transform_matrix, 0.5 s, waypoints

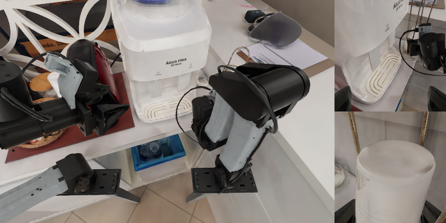R 293 -258 73, 79 -58 -20, -59 -81 2, 62. L 135 86 294, 64 -67 -38, -73 -69 0, 77. Camera -89 -38 571, 55 -1 -83, -1 -100 0
right matrix: 0.179 -0.587 0.790 0.293 -0.101 -0.810 -0.578 -0.258 0.979 0.024 -0.204 0.073; gripper: 0.062
left matrix: 0.260 -0.725 0.638 0.135 -0.279 -0.689 -0.670 0.086 0.925 -0.004 -0.381 0.294; gripper: 0.077

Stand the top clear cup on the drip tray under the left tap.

right matrix: -0.003 -0.595 0.804 0.293 0.037 -0.804 -0.594 -0.258 0.999 0.028 0.025 0.272; gripper: 0.061
left matrix: 0.259 -0.725 0.638 0.135 -0.278 -0.688 -0.670 0.086 0.925 -0.004 -0.380 0.294; gripper: 0.076
